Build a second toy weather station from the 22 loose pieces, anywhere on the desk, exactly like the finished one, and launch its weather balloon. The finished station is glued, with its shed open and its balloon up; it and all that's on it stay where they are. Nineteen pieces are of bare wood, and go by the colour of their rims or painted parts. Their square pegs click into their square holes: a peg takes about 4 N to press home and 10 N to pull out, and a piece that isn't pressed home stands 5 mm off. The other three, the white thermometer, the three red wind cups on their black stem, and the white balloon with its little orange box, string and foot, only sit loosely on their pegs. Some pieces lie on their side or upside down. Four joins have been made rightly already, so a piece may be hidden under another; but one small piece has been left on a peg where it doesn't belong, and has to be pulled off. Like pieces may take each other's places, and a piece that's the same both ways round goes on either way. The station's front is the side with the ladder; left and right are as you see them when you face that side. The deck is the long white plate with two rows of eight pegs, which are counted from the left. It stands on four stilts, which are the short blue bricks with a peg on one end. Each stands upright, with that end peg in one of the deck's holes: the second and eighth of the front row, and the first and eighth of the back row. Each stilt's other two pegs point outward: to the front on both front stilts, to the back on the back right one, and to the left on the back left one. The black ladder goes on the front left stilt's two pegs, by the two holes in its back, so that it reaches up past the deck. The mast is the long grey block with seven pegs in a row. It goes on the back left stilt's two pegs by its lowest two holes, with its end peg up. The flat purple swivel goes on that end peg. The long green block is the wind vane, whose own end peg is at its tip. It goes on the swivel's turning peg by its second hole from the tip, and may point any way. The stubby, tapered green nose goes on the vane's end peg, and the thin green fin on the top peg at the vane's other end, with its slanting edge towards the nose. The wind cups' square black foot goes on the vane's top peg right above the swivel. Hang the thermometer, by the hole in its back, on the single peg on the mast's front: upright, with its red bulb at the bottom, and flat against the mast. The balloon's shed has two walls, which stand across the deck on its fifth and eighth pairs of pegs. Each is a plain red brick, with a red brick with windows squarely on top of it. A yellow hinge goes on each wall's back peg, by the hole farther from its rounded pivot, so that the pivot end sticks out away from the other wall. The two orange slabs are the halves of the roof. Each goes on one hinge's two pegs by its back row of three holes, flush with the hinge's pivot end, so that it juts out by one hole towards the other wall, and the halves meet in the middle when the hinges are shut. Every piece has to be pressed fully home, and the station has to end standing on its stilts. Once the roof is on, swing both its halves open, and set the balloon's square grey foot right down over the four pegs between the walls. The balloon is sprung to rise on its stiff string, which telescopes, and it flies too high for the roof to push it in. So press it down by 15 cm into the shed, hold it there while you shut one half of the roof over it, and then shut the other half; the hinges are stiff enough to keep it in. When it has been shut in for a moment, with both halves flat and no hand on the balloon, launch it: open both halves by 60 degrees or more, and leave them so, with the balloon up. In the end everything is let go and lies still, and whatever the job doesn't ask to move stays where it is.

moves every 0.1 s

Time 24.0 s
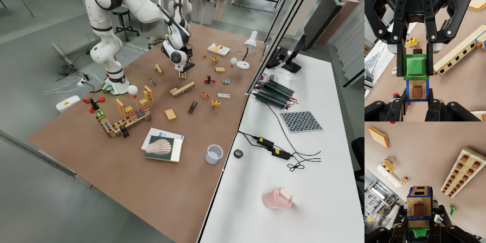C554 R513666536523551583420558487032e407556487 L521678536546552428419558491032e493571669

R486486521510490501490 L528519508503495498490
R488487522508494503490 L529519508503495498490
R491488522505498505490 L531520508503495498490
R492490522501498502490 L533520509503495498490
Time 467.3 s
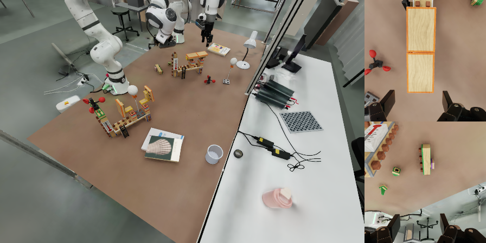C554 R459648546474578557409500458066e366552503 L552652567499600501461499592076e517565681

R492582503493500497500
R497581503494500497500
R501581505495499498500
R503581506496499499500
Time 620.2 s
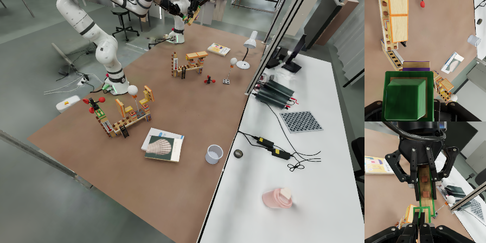C554 R502601570586550510540448425006e353554498 L516606571480570432541443429032e492550727

R493479508500497497494 L501505501
R494482507500497497494 L501505501
R494482507500497497495 L501505501
R494482507500497497494 L501505501
R494482508500497497494 L501505501
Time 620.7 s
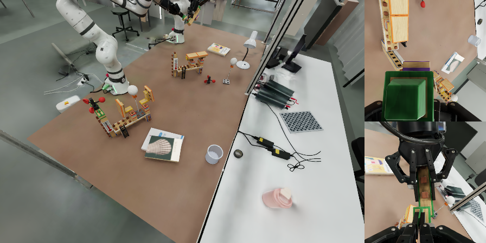C554 R501601570586550510540447425006e352554497 L516606571480571432541443429032e492550727

R494482507500497497494 L501504500
R494482507500497497494 L501502500
R494482508500497497495
R494482507500497497495
R494482507500497497495
R494482507500497497495
R493477505500497497495
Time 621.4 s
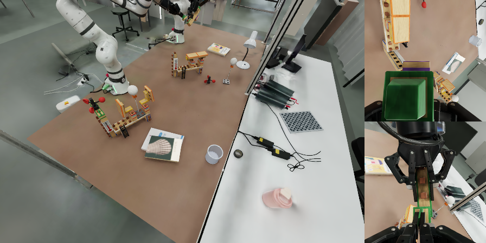C554 R501601570586550510540447425006e352554497 L516607572480571432541444428032e492550727

R491472502500497497494
R491469499500497498495
R491469497
R492473498
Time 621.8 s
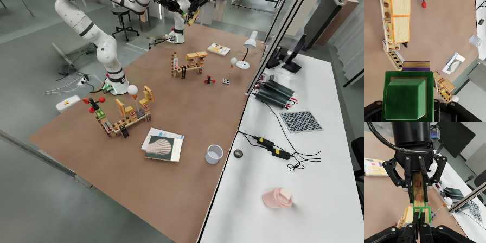C554 R500595568586550511540447425006e350555494 L516607572480571433541444428032e492550727

R493476500
R494482502
R496485504
R496488505
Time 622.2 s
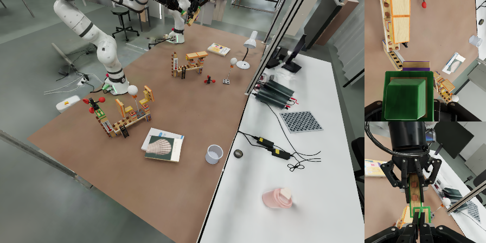C554 R499593567586549511540447425006e349555492 L516607572480571433541444428032e492550727

R497489506
R497489506
R497489506
R497489506
R497489506
R497489505
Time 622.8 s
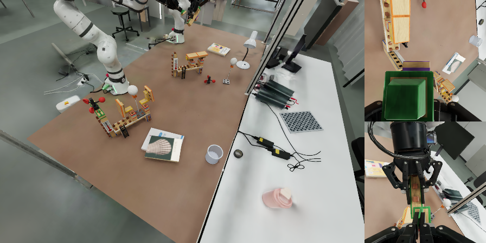C554 R499592568586549512541447426006e349555492 L516607572480571433541444428032e492550727

R498492503
R499495501
hold
hold
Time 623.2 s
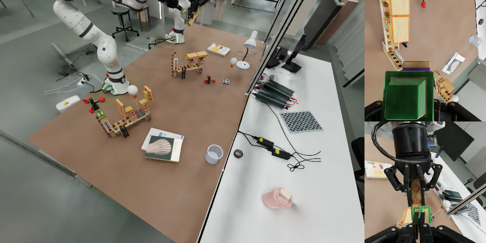C554 R498590568586549513541447426006e349555491 L516607571480571432541444428032e492550727

hold
R508491495501498503495 L504504496501498505490
R516482490502496506495 L509507492500495509490
R528469483504494511495 L515512484499491517490
R538462480506492515495 L518515477498488524490
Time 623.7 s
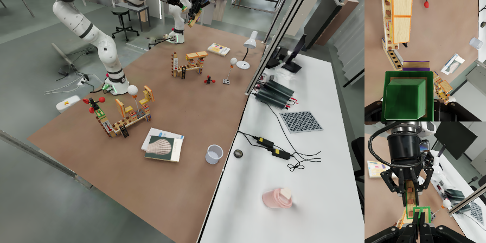C554 R501583562582554517547452426006e352554486 L520609570477569432549448430032e494550724

R550459479507489518495 L521519472498486529490
R559459479508487520495 L524521468499485531490
R567478478510484523495 L525521466499486532490
R573495477511483524495 L525520465499486533490
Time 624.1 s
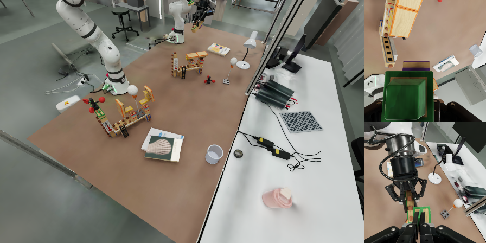C554 R513573551564568536567474431006e366552479 L527616562467561427572467440032e501551714

R572522479510484523495 L526519464500486534490
R570541480509486521495 L527518465500487534490
R564556484508487518495 L527517466501487534490
R560564484507489517495 L527517466502488535490
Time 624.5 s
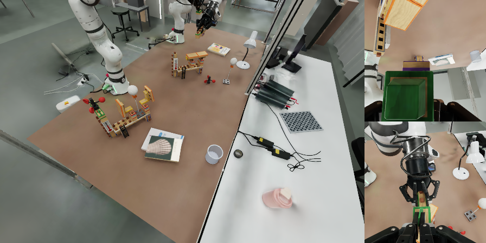C554 R528584543537573557582502443006e387551485 L536623554458549424585493449032e509554702

R556565484506490515495 L524514469503489532490
R554565481505491515495 L521512471503490530490
R548561482504493512495 L517508475502492525490
R542559483502494510495 L513505478502493521490
